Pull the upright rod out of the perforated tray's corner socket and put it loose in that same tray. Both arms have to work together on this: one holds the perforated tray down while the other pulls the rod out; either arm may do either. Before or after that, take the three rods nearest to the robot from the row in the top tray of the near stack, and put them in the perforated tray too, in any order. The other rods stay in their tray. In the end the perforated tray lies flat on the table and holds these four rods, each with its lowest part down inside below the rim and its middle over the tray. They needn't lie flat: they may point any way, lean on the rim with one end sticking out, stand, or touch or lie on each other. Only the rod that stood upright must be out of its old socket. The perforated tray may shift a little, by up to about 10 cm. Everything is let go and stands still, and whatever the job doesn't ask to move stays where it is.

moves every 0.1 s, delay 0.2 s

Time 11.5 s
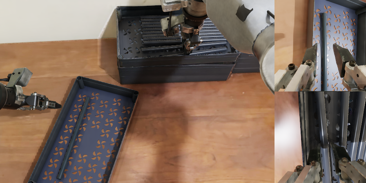C560 R535691392499600503481496598015e562593306 L442694353551580532586453478026e369593257

R501502500500500499490 L449489532508488491500
R501493500500500500489e504500499 L461491525506491494500
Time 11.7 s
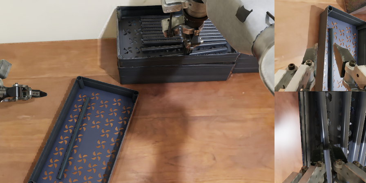C560 R535691392499600503481497598011e562594306 L432690360554574541584449482026e366595252

R501485499500501500490e505497498 L471494518504493496500
R499472499502501501490 L486495511503496498500
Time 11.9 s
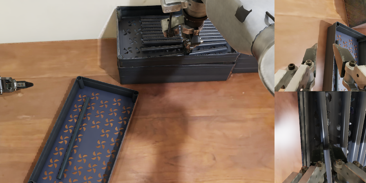C560 R535691392499600503481497598011e563594306 L423688365554569548582445486026e364598250

R499463500505500501490 L493498504
R500465501507500502490 L499498501e503492504
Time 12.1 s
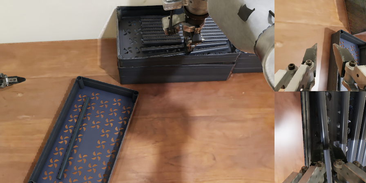C560 R535688392499600503482497598011e564592305 L419688368554566552582444487026e363599249

R500473500507500502490 Le504490505
R501486498504500501490
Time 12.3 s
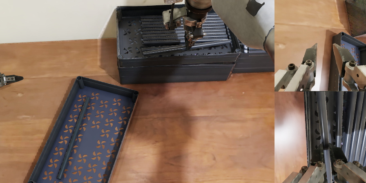C560 R535681392499600507482493598011e566587303 L418687369554566553581443488026e363599249

R500495498
hold
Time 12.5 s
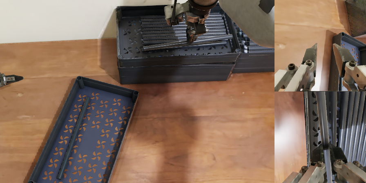C560 R535676392497599511482488598011e570584301 L418687369554566553582443488026e364597249

L501498501
hold
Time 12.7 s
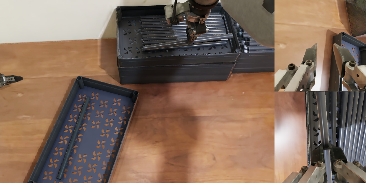C560 R535676392497599512482488598011e570582300 L417688369553566553582443488026e364597249

hold
hold
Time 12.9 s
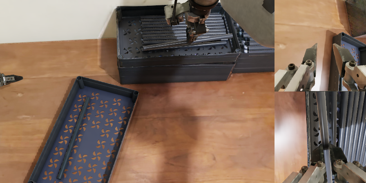C560 R535676392497599512482488598011e570582300 L418687369554566553582443488026e364597249

R492499494500497500490
R484499488500493500490
R469498477500488500490
R459497469500484500490
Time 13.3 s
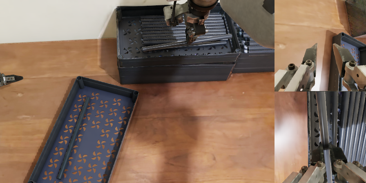C560 R534676390497599512480488597011e571582299 L418687369554566553581443488026e364597249

R451496462500481501490
R448496460501480501490e503491494
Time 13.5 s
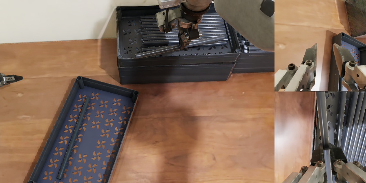C560 R527676386496599512471487595011e571579298 L418687369554566553581443488026e364597249

R447497458500480501490e502494496
R445497457500480502490
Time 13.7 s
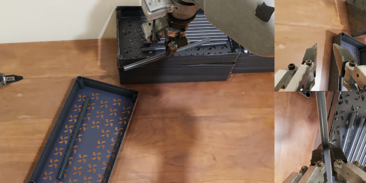C560 R518675379494599512459487590011e571576297 L418687369554566553581443488026e364597249

R447498459501479501490
R447498458500479500490
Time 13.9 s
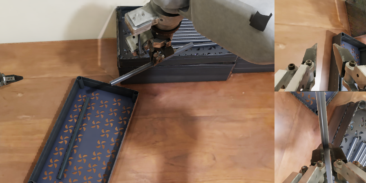C560 R508674371492599511447486584011e571575296 L418687369554566553581443488026e364597249

R448505458500479500490e489506506
R448511460501479501490e490513510
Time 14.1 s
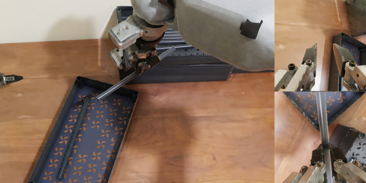C560 R498674363489599511436485575011e569574296 L418687369554566553581443488026e364597249

R449525458499479502490
R452532461499479501490
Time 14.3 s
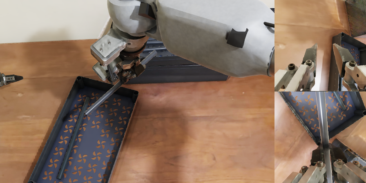C560 R488674356488599511425484565011e567574297 L418687369554566553581443488026e364597249

R460542465499480500490
R464548468500481500490e483537519
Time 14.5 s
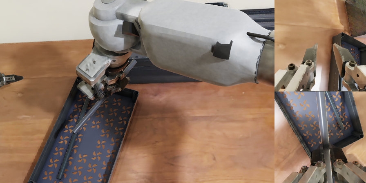C560 R478679349485599509417483553011e564577299 L418687369554566553581443488026e364597249

R474554474499485500490e489546521
R477557475497489501490
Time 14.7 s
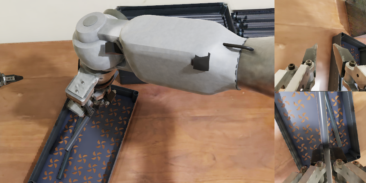C560 R470687343484598508410482541011e560581301 L418687369554566553581443488026e364597249

R487553485498494500490
R496549492e496541511
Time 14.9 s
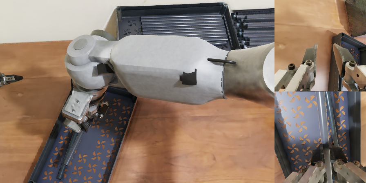C560 R465697339483598507407482532011e557589305 L418687369554566553581443488026e364597249

R501537497e503539509
R499527495
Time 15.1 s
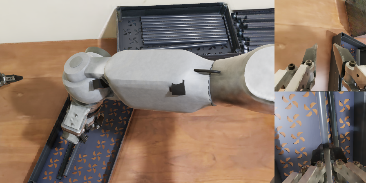C560 R463707337483598506406482528011e555596307 L418687369554566553581443488026e364597249

R498512498
R499505500
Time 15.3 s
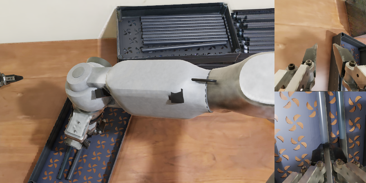C560 R463714336484599505406483528011e556603309 L418687369554566553581443488026e364597249

hold
hold
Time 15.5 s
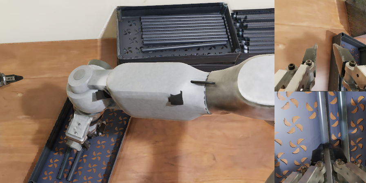C560 R463716336483599505406483529011e556604309 L418687369554566553581443488026e364597249

R500502499
R500502499
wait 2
R500501499500500500514
R500500499500500500509
R503490501500501500507
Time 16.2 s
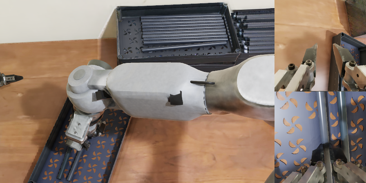C560 R463716336483598505406483529011e556605309 L418687369554566553581443488026e364597249

R505481502500503500500e512502499
R510463508500506500500e520497497
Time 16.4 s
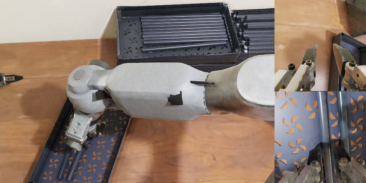C560 R463716336484599505406483529018e556605309 L418687369554566553581443488026e364597249

R511452508499508501500
R522448517500512501500
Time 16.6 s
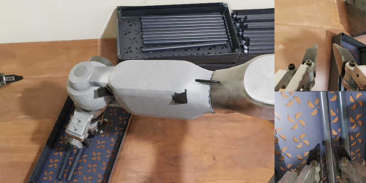C560 R465711337485599505406484532019e558604309 L418687369554566553581443488026e364597249

R531449523501515501500
R542459529501519500500e534488490
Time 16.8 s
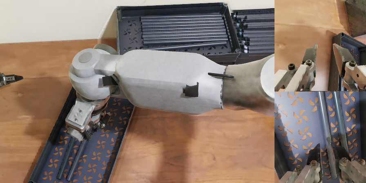C560 R468702339485599505409484538019e563601308 L418687369554566553581443488026e364597249

R546467531501520500500e533492489
R549475532500521500500
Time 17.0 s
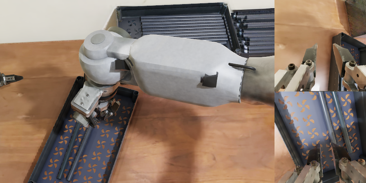C560 R476693344486599507414484549019e569598306 L418687369554566553581443488026e364597249

R551476533500521500500
R552477534500522500500
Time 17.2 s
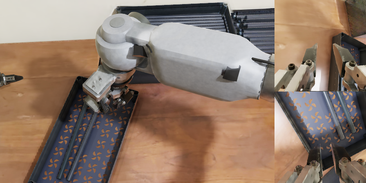C560 R485688349487599509422484560019e575596304 L418687369554566553581443488026e364597249

R553477534500522500500
R552478535500522500500
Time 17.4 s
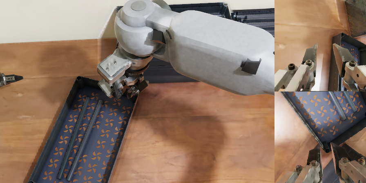C560 R495683356489599511432485571019e580595301 L418687369554566553581443488026e364597249

R551479537500522500500
R549483541500521500500e502488495
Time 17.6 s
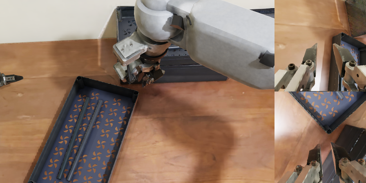C560 R505679362491599512443485581019e584594299 L418687369554566553581443488026e364597249

R547486544500521500500e495490499
R545490550500520499500
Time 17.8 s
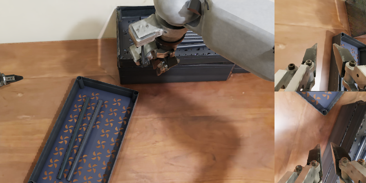C560 R514676369492599513456485589019e586592298 L418687369554566553581443488026e364597249

R539494552499518499500
R530509549499515499500
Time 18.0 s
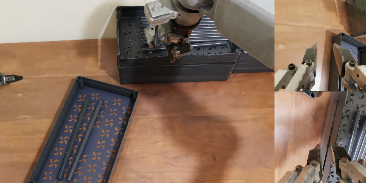C560 R524673378495599514469485594019e585591298 L418687369554566553581443488026e364597249

R523521544500512500500
R513527527500507500500
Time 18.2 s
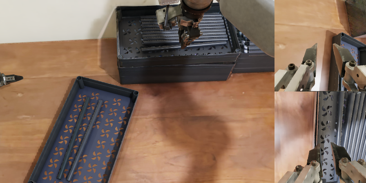C560 R531672389497599514480486597019e580592301 L418687369554566553581443488026e364597249

R507525516500504500500
R501515506
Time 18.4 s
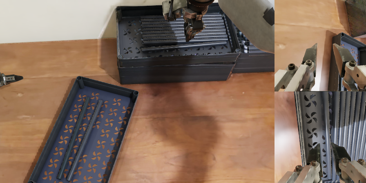C560 R535677396498599514487486598019e575596304 L418687369554566553581443488026e364597249

R500506501e494499501
Re497496500
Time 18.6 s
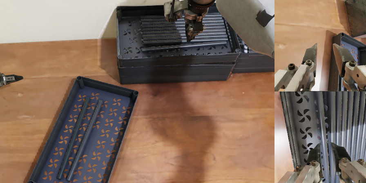C560 R536681399498599514489486598019e573599305 L418687369554566553581443488026e364597249

R502498501
hold
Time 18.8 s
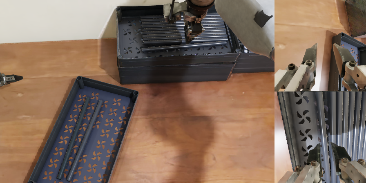C560 R535682399498599514489486598019e573599305 L418687369554566553581443488026e364597249

hold
hold
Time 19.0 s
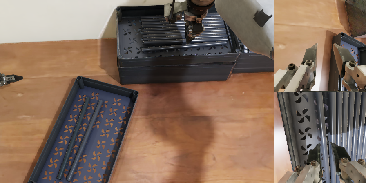C560 R536682399498599514489486598019e572599305 L418687369554566553581443488026e364597249

hold
R499508501
R498517502
R498522501
R499520499
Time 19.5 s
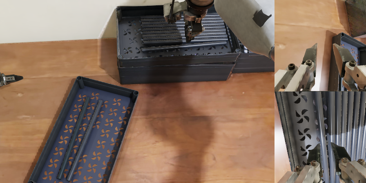C560 R535683400498599514489485598019e572599305 L418687369554566553581443488026e364597249

R500516499
R500514499
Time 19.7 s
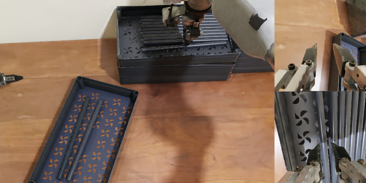C560 R535687400498599514489486598019e572601306 L418687369554566553581443488026e364597249

R500510499499500500480
R500506499499500500480
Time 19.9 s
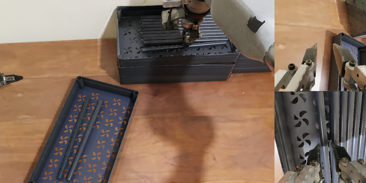C560 R535690400498599514489485598019e571603306 L418687369554566553581443488026e364597249

R500502500500500500488
R500502499500500500489
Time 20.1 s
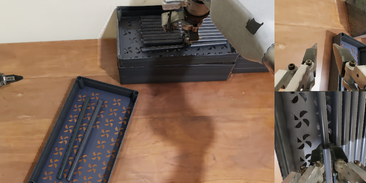C560 R535691400498599514489486598012e571603306 L418687369554566553581443488026e364597249

R500493499500500500489e498491499
R500484498500500500489e498486498
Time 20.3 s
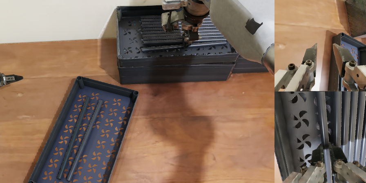C560 R535691400498599514489486598011e571603306 L418687369554566553581443488026e364597249

R502469494
R501461488
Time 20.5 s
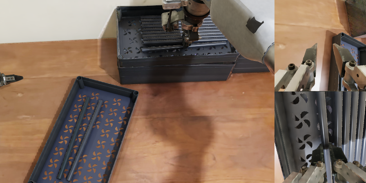C560 R535690399498599514489486598011e571602306 L418687369554566553581443488026e364597249

R502466486
R502476486
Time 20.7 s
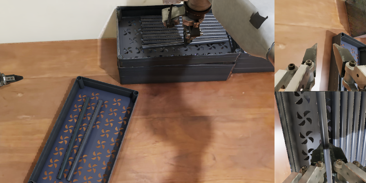C560 R535684398498599514489486598011e572598305 L418687369554566553581443488026e364597249

R500489490
R500496496
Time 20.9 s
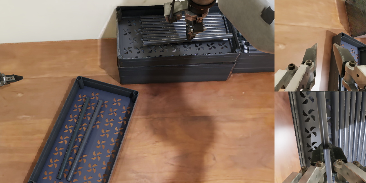C560 R535677395498599514489486598011e575593303 L418687369554566553581443488026e364597249

hold
hold
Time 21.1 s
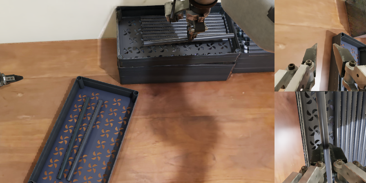C560 R536676394498599514489486598011e577592302 L418687369554566553581443488026e364597249

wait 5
R492499493500497500490
R485499487500493500490
R471498476500487500490
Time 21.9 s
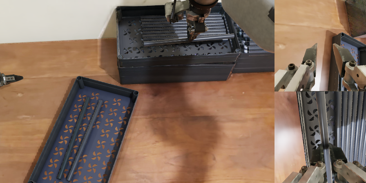C560 R535676393498599514488486598011e577592302 L418687369554566553581443488026e364597249

R463497468500483501490
R455496461501480501490
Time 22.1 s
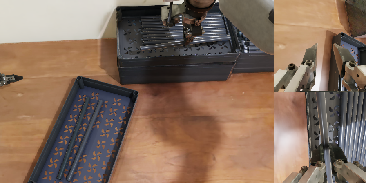C560 R532676390497599514482486597011e578590301 L418687369554566553581443488026e364597249

R454496459501479500490
R452496456501478500490e498485494
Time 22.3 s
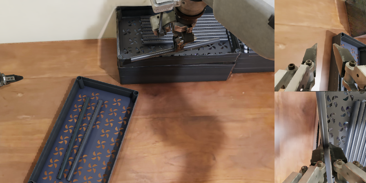C560 R524675383495599513471486595011e579589300 L418687369554566553581443488026e364597249

R452496457501478501490
R453498456500478500490
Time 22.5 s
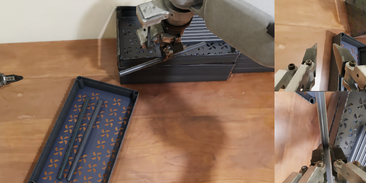C560 R515675375493599513457485589011e580586298 L418687369554566553581443488026e364597249

R452500457500478500490
R451506458501477500490
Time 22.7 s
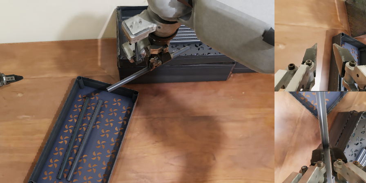C560 R506674366490599512444485582011e579584298 L418687369554566553581443488026e364597249

R452512458501477500490
R456523459501477500490
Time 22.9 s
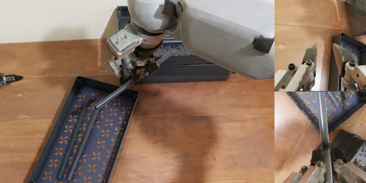C560 R496674358488599511432484572011e577583298 L418687369554566553581443488026e364597249

R458532461500478500490
R464543464499479500490
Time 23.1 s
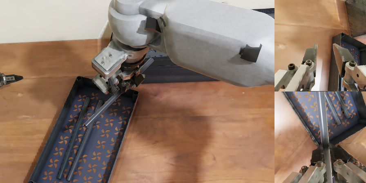C560 R487677350487599510422483560011e574583299 L418687369554566553581443488026e364597249

R467548467500480500490e483532516
R477554474499485500490e488539516
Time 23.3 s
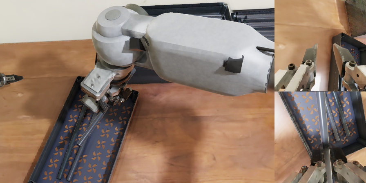C560 R479683344485599508414483547011e570585301 L418687369554566553581443488026e364597249

R480556477498489501490
R490552487498494500490
